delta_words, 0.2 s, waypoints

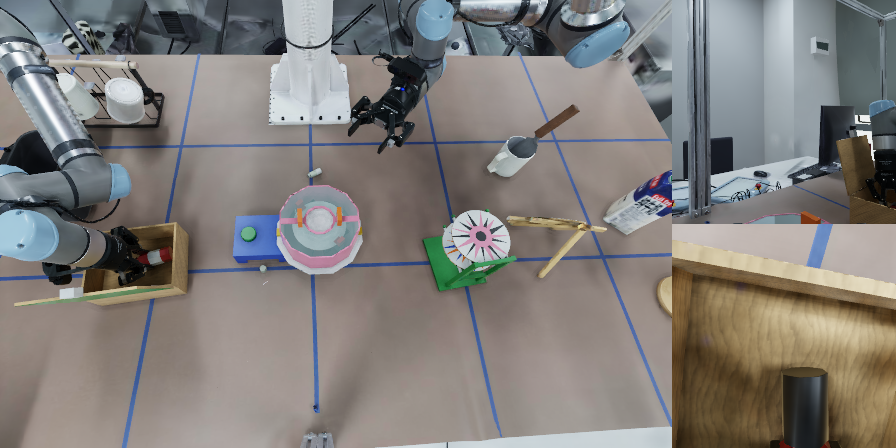R -438 787 252, 11 98 18, -32 -14 94, 36. L 89 573 465, -58 0 -81, -81 0 58, 76. Camera 823, 4 91 42, 100 -4 0

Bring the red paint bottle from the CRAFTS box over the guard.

R left 1 up 18 tipaway 0 close 35 L open 1
